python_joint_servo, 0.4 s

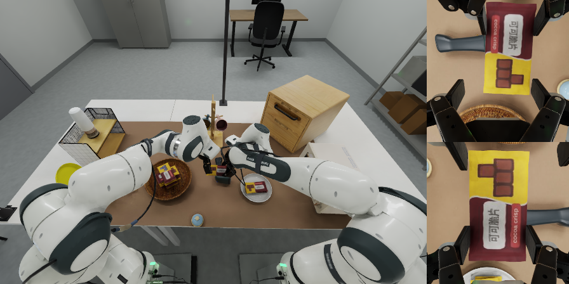R joints 13 -9 20 -132 32 133 -77, 408 -30 163, -1 41 -91, 100 3 0, 66. L joints -34 -8 -5 -126 -12 125 56, 420 45 184, 2 -18 -98, -100 -6 -1, 87. Camera -81 17 964, 65 1 -76, 1 -100 -1
right.servo_j([0.218, -0.156, 0.351, -2.311, 0.558, 2.317, -1.336])
right.gripper.move(0.066)
left.servo_j([-0.585, -0.136, -0.092, -2.191, -0.205, 2.187, 0.982])
left.gripper.move(0.087)

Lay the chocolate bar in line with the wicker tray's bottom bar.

right.servo_j([0.225, -0.121, 0.350, -2.285, 0.552, 2.323, -1.332])
right.gripper.move(0.026)
left.servo_j([-0.598, -0.129, -0.089, -2.239, -0.244, 2.242, 1.034])
left.gripper.move(0.088)
